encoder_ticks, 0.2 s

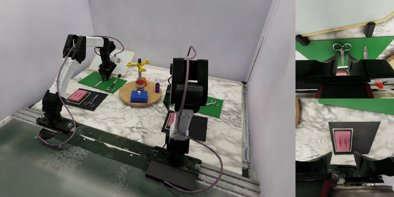R joints 15 74 48 -46 4 11, 229 -248 92, 32 2 -95, 6 -100 0, 81. L joints 0 143 125 -66 1 9, 472 310 19, 10 -2 -100, -15 -99 0, 31. Camera -473 -370 673, 75 29 -59, 37 -93 0
2220,2886,2599,1520,2090,2173,81,2045,3675,3465,1302,2059,2148,31

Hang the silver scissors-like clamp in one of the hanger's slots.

2220,2886,2599,1520,2090,2173,81,2045,3677,3461,1302,2057,2148,27
